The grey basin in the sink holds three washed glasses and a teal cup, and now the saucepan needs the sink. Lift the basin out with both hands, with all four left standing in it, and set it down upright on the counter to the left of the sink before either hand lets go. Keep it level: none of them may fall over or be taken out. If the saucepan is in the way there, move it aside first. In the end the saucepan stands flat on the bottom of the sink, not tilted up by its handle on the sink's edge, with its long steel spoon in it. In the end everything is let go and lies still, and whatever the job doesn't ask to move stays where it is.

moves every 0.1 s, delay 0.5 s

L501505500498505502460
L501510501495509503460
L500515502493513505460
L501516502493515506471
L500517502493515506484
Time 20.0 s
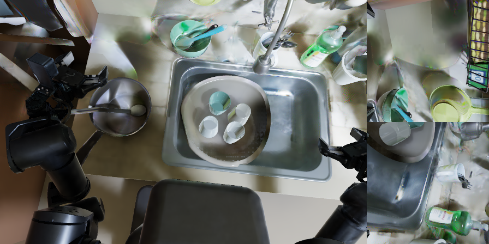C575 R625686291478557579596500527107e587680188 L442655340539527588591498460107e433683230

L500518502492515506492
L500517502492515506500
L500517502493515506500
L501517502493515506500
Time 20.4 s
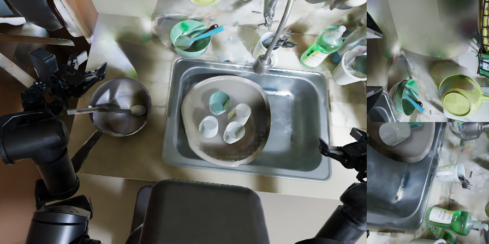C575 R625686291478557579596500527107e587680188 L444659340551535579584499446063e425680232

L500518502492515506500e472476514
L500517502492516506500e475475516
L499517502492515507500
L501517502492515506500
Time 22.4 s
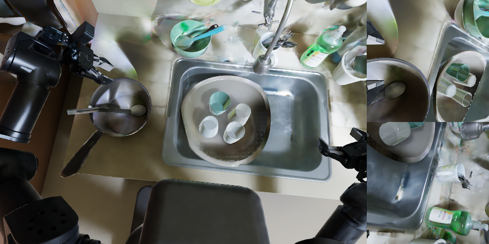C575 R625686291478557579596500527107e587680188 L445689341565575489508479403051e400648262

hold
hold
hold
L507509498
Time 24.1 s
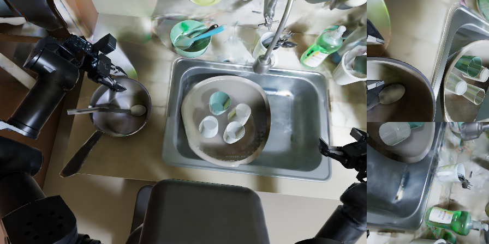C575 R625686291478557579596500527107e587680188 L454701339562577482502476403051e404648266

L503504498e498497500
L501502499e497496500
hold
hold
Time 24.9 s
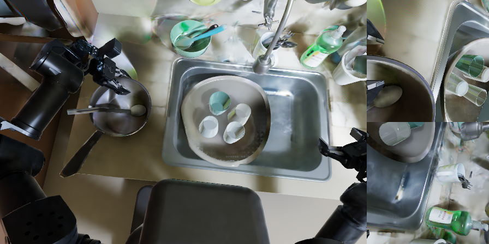C575 R625686291478557579596500527107e587680188 L457705337562577482501476403051e404648266

L500501500500500500461
L500500500500500500479
L500491499500500499493
L500482499500500499494
L500472500500500499494
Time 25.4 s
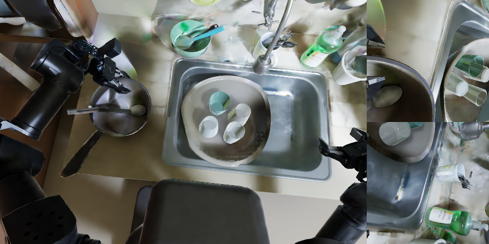C575 R625686291478557579596500527107e587680188 L457705338561577482501476403031e404648266

L501468502
L502477503
L501489502
L501496500
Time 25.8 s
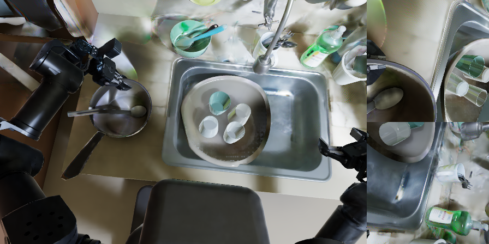C575 R625686291478557579596500527107e587680188 L457704337561577482502475403007e404647266

L501496500
L501496500
L501496500
L500497501
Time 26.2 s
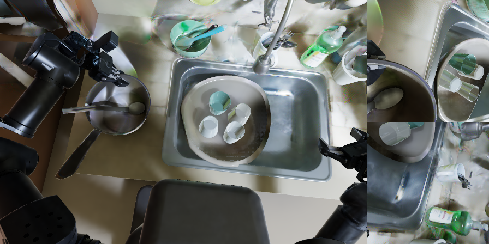C575 R625686291478557579596500527107e587680188 L457696337562577482502476403007e402645266

L500498501
hold
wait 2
L496499510500494500494
L491500520500488500494
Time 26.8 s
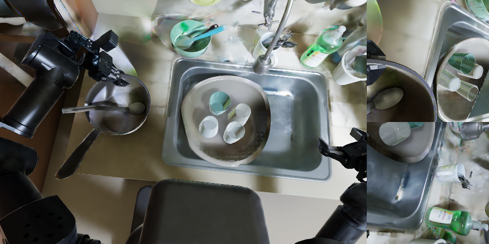C575 R625686291478557579596500527107e587680188 L457695337562576482502476403007e402645266

L487500528501483500494
L486499530500481500494
L486499530500480500494
L486499530501480500494
L486499528500481500494
L486499527500481500494
L487498527501480499494
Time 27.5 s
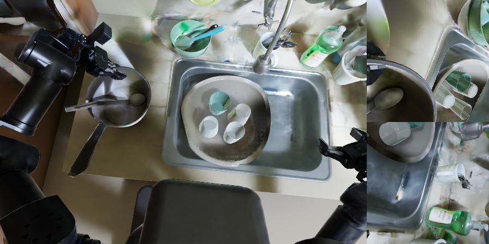C575 R625686291478557579596500527107e587680188 L453695346564577493519476405007e403645267

L488498525501480499494
L489499523500481500494
L489500522500481500494
L490498522500481499494
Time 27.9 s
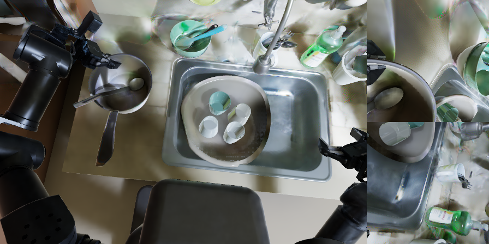C575 R625686291478557579596500527107e587680188 L447696357563577511545476414007e406645270

L491497522501481499494
L493497521501481499494
L494497520501481499494
L495498518500480499494
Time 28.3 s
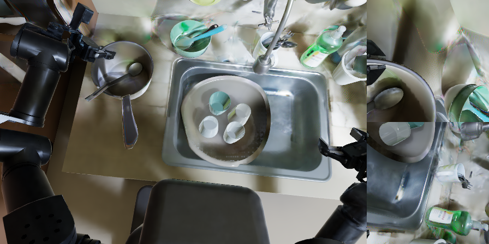C575 R625686291478557579596500527107e587680188 L442696367557577529568476430007e410646272

L495497518500480499494
L497496518501481499494
L497496519501481499494
L500504517501482499494
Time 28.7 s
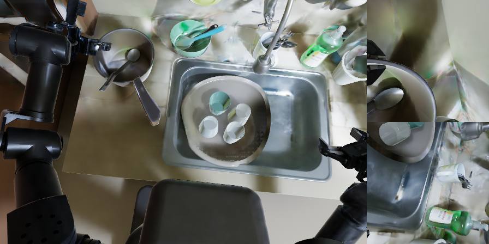C575 R625686291478557579596500527107e587680188 L438696376546577544585477452007e415648275

L501509514501485499494
L502509509501490498494
L501509505501495499494
L499509503
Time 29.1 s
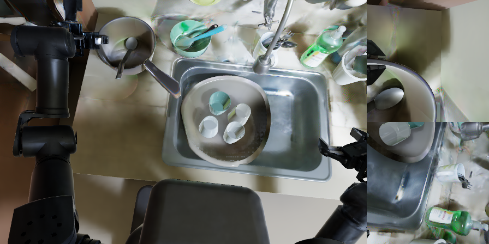C575 R625686291478557579596500527107e587680188 L435696382532578555595477478007e424651277

L499510501
L499508501
L500506501
L501507501
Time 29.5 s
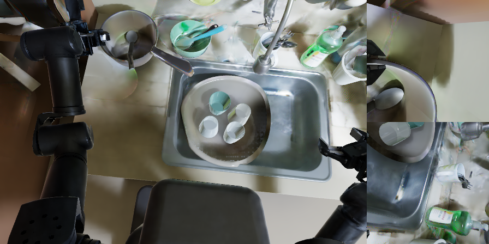C575 R625686291478557579596500527107e587680188 L435699387522577560597476495007e432653279

L501507501
L501506501
L500503501
hold
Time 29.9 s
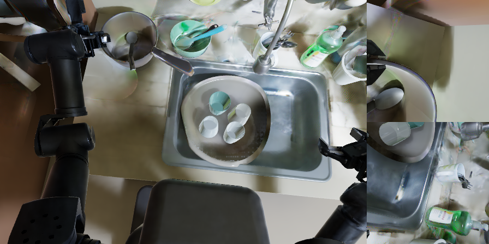C575 R625686291478557579596500527107e587680188 L435703387522577560597475497007e433654279

hold
hold
hold
hold
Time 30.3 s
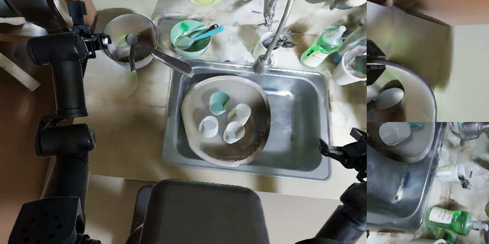C575 R625686291478557579596500527107e587680188 L435705387522577560597475497007e433654279

hold
hold
L500499500500499500540
L500498500500499500540
L497491490499499500540
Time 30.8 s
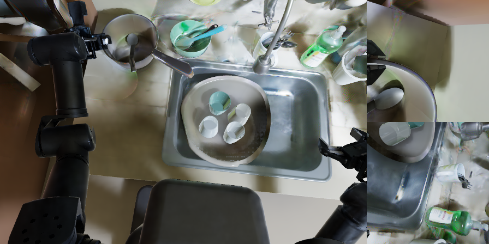C575 R625686291478557579596500527107e587680188 L435705387522577560597476496007e433654279

L494484480499500501523
L489469475500499501510
L487463471
L491455473
L496454475
L502465468e454491483
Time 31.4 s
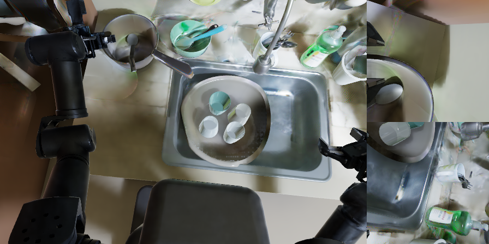C575 R625686291478557579596500527107e587680188 L435701386522576561597475496049e433655278

L511469462e468501481
L519476457e482510480
L524483456499499501500e496518479
L526490457e502522478
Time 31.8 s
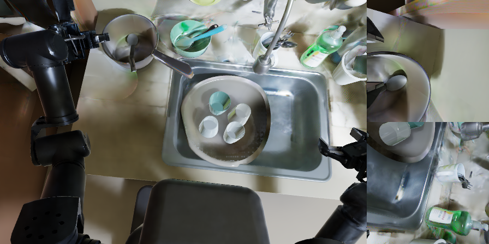C575 R625686291478557579596500527107e587680188 L434687378522575562597474496055e428658274

L527497462499498501500
L515504479
L515505482e489507484
L519501477e484506479
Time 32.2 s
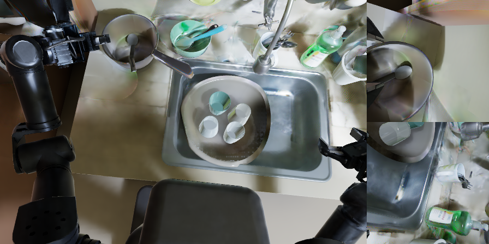C575 R625686291478557579596500527107e587680188 L439677368522575562597475497055e420658270

L524504471
L515506481
L516505482499500500500e490503485
L520504478e487503482
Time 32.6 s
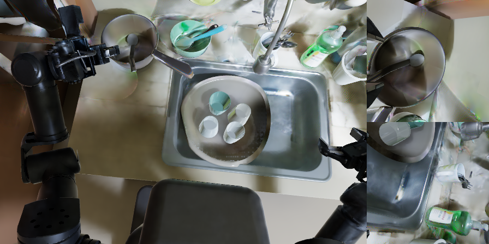C575 R625686291478557579596500527107e587680188 L448674357521575562597474499055e420664263

L526506472500500502500
L516507482
L518507482e491500489
L521507479e488499487
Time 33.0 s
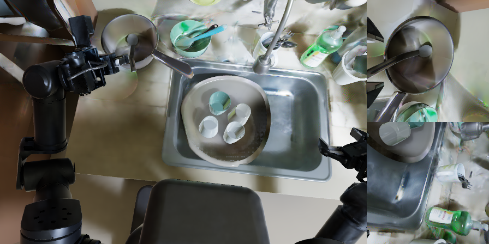C575 R625686291478557579596500527107e587680188 L455673349521576562597474499055e417667257

L527509473499500502500
L516508482
L517508483e493499492
L520509481e492499491
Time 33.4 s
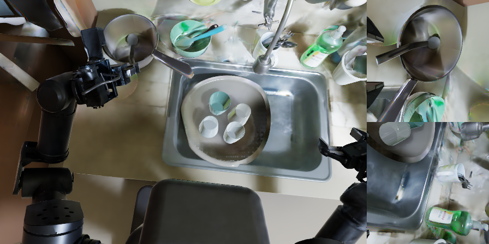C575 R625686291478557579596500527107e587680188 L464674341520575563597474500055e415669252

L528512474500500502500
L517509483
L519509483e497500496
L521511482e497500496
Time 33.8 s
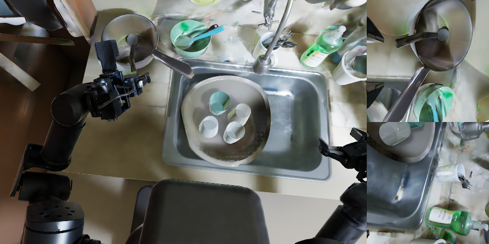C575 R625686291478557579596500527107e587680188 L472675333519575563597474501055e414670248

L528513476
L517510484
L518509484499500500500
L522511482e508507495
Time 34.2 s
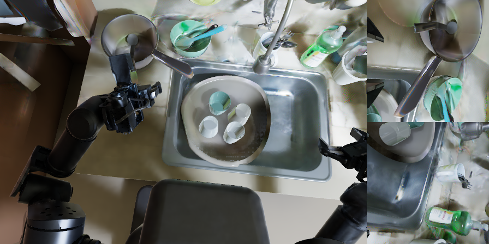C575 R625686291478557579596500527107e587680188 L480678326518575563597475502055e414672245

L530514475e511508493
L517510483
L518509483500500500500
L521510482
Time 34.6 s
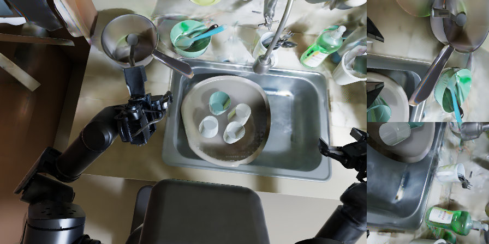C575 R625686291478557579596500527107e587680188 L488681320518575564597475502055e416673244

L530514474499500500500
L518509484e497497507
L518511483e500499503
L519513485500499503500
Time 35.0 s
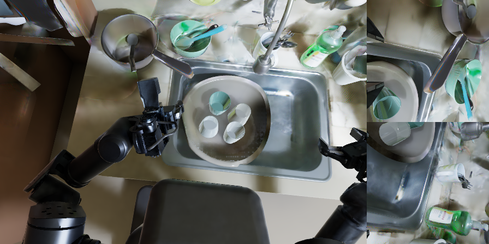C575 R625686291478557579596500527107e587680188 L497684313518575564597474502055e419676242

L528519477
L523527480497497500500
L517530485498497500500e513506478
L513530488e504502487
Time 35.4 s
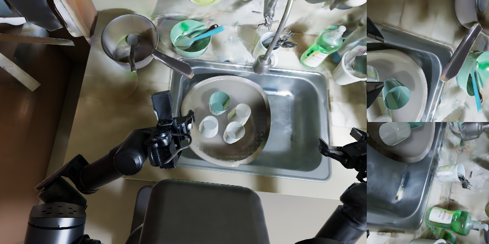C575 R625686291478557579596500527107e587680188 L506688306519574564596473503055e425679238

L511523491499500501500
L506519494
L502517497500499501500
L500516499
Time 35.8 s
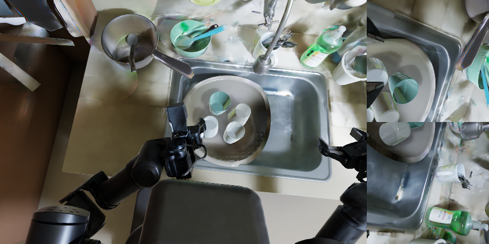C575 R625686291478557579596500527107e587680188 L515695300517574565596474505055e436684228

L500514498
L499511499499499501500
L499510499
L500510499
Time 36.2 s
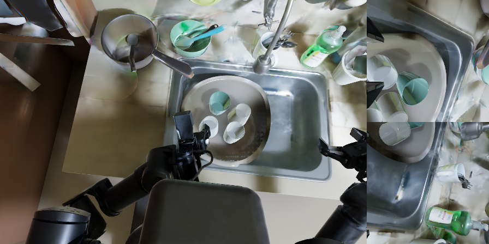C575 R625686291478557579596500527107e587680188 L519703298516574566596473506055e437685225

L500509499
L499509499
L499506498
L499504498
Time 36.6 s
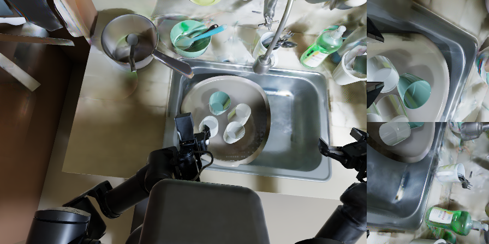C575 R625686291478557579596500527107e587680188 L519707298515574566596474507055e437685224

L499503499
L498503499
L499502499
L499502499
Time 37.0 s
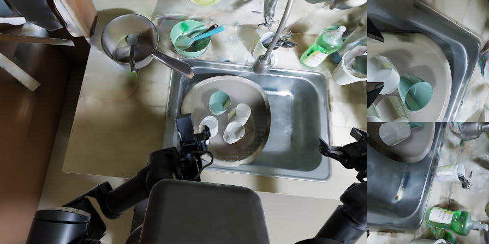C575 R625686291478557579596500527107e587680188 L520709298515574566596473507055e437685223

L499502499
L499501499
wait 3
R499501501e500500500
R497503505501501501500e500500500
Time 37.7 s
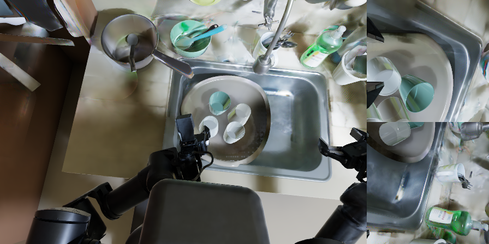C575 R625686291478557579596500527107e587680188 L519710298515574566596474507055e437685223

R494507511501502502500e500500500
R490512514501503504500e501500499
R486515517501503505500e501499499
R484519518500504505500e501499499
R480523518499505506500e501499499
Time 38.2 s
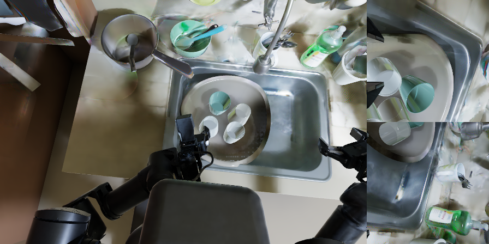C575 R625686291478557580596500526107e587680188 L519710298515574565596474507055e437685223

R477526517498506507500e501499498
R475530514496506507500e501499498
R473532510494506506500e502499498
R471534505493505506500e501499498
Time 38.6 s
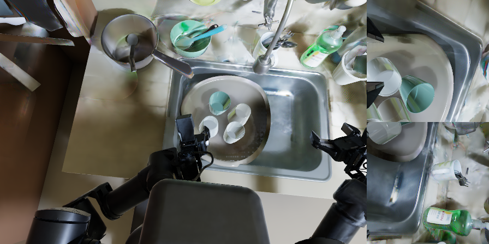C575 R621690298480553582598505521107e587680188 L519710298515574565596474507055e437685223

R470535501492505506500e501499498
R472534497491505505500e501499498
R473531495491504504500e501499499
R476528493491503503500e501499499
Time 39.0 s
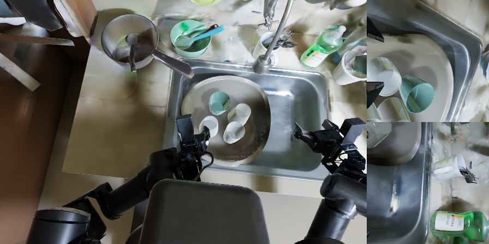C575 R612700305483554582598514511107e587679188 L519710298515574565596474507055e437685223

R479524492492502502500e501499499
R485517493494501502500e501499499
R491511495496500501500e500500499
R497505497e500500499
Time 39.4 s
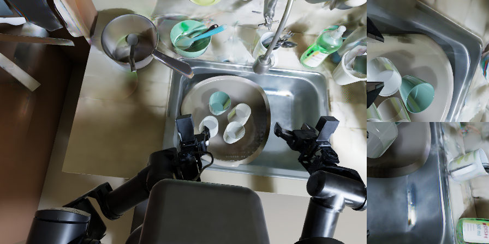C575 R601713306485561578597523501107e587679187 L519710298515574565596474507055e437685223

hold
hold
hold
hold
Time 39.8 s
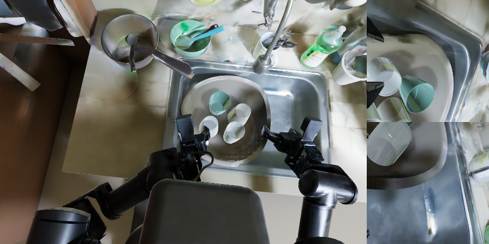C575 R594722303485568572596526496107e587679187 L519710298515574565596474507055e437685223

R499504504500500500460
R498508508500500500460
R498509511500500500460
R498508510501500500477
R499506510501500500491
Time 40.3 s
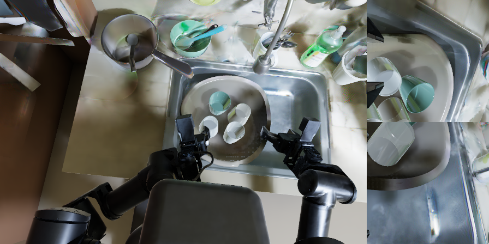C575 R593722303485568571596526496107e587679187 L519710298515574565596474507055e437685223

R498507508
R498505508e507499506
R498503506e508498503
R500503504
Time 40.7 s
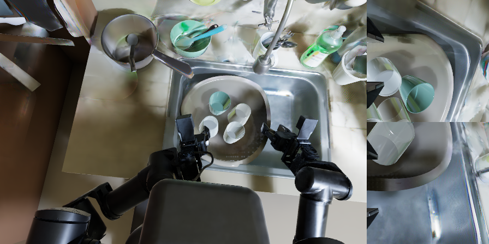C575 R593725306485568571597526496063e587679189 L519710298515574565596474507055e437685223

R500503505
R499504506
R500503506
R499503505
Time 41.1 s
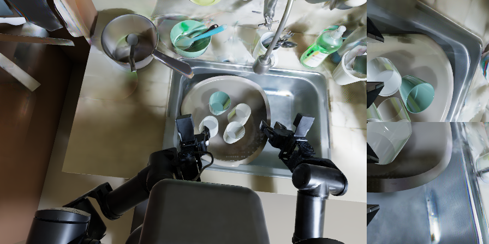C575 R592728308485568572596526496057e588680191 L519710298515574565596474507055e437685223

R499503505
R499503505
R499502505
R499502504e505498503
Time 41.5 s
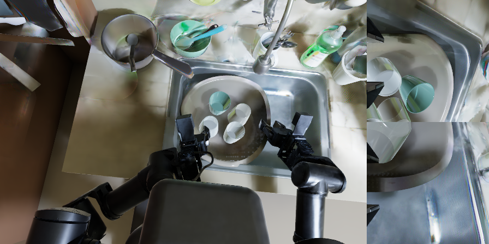C575 R592730310485568571596526496057e589679192 L519710298515574565596474507055e437685223

R498502504e505498503
R500503504
R499503505
R500502505
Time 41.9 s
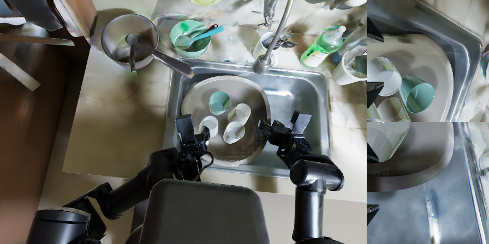C575 R592731311485568571597526496057e589680193 L519710298515574565596474507055e437685223

R500502505
R499501503
R499500502
hold
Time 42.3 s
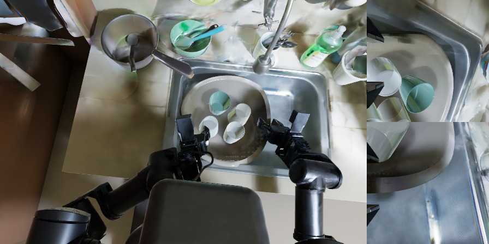C575 R591732313485568571596526496057e590679194 L519710298515574565596474507055e437685223

hold
hold
R500500501500500500460
R500500501500500500460
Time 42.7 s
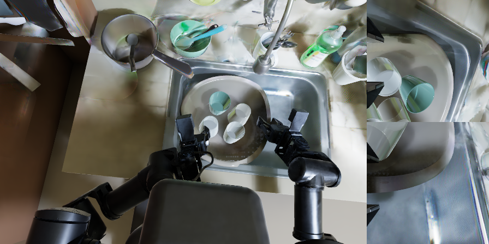C575 R591733314485568571597526496057e590680195 L519710298515574565596474507055e437685223

R499500501500500500460
R500501500500501500474
R501501500500501500480
R501501500500500500480
R504501500500500500481
R508500499
